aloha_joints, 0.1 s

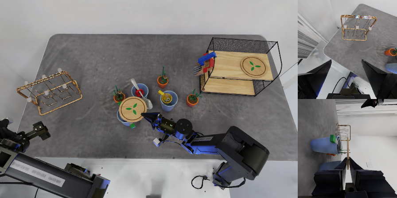R joints 48 96 23 72 -16 -91, 250 33 150, 44 90 -4, 4 3 100, 4. L joints 69 50 69 -80 23 32, 132 439 251, 49 30 -82, 51 -86 0, 90. Camera -7 2 887, 41 1 -91, 1 -100 -1
[1.202, 0.865, 1.210, -1.389, 0.398, 0.557, 0.95, 0.830, 1.676, 0.408, 1.253, -0.273, -1.592, 0.05]

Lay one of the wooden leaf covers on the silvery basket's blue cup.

[1.202, 0.865, 1.210, -1.389, 0.398, 0.557, 0.96, 0.842, 1.754, 0.419, 1.348, -0.305, -1.601, 0.00]
